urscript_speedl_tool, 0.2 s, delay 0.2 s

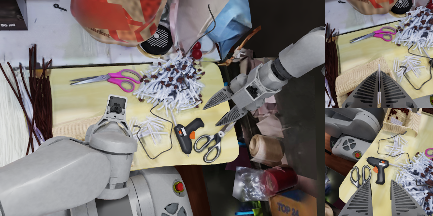R 347 686 204, -28 94 -22, -61 1 79, 54. L 34 693 147, 3 94 35, 100 0 -10, 3. Camera 799, 25 93 29, 97 -26 0

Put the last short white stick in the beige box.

speedl(in_tool([0.000, 0.000, 0.000, 0.00, 0.00, 0.00]), a=5) # right
rq_move(138) # right
speedl(in_tool([-0.120, 0.027, 0.066, 0.06, -0.01, -0.14]), a=5) # left
rq_move(255) # left
